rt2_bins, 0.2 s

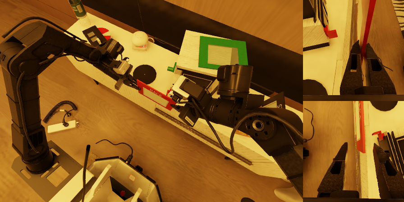R 368 -12 510, 13 67 -73, 99 -4 14, 32. L 380 153 414, 7 -94 -32, -100 -5 -8, 4. Camera 183 -33 919, 32 21 -92, 54 -84 0

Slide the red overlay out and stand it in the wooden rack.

0 128 128 128 128 128 128 174 129 122 129 128 127 124 255
